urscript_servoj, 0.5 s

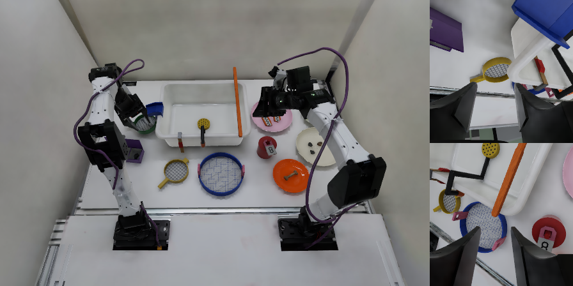R joints 14 88 86 -44 -25 10, 358 -133 255, 51 55 -66, 38 -83 -41, 39. L joints 10 119 117 -86 12 -24, 374 320 173, 8 -21 -97, 54 -81 22, 48. Camera -201 36 959, 52 0 -85, -1 -100 0
servoj([0.2469, 1.5376, 1.4970, -0.7751, -0.4342, 0.1754]) # right
rq_move(142) # right
servoj([0.1760, 2.0710, 2.0429, -1.5035, 0.2117, -0.4157]) # left
rq_move(114) # left

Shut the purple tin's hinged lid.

servoj([0.2369, 2.1652, 2.0737, -1.4879, 0.0712, 0.0741]) # left
rq_move(115) # left
